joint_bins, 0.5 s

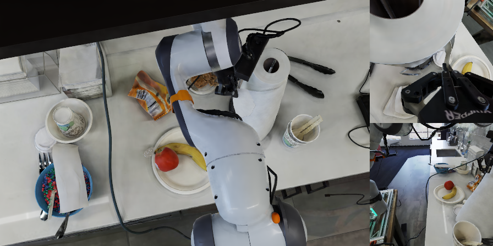R joints -9 39 -12 -57 -8 77 -59, 605 -242 222, -39 -16 -91, -61 78 13, 4. Camera 308 51 1199, 27 -12 -95, -43 -90 0

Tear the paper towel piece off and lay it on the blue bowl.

128 128 127 128 128 128 128 1
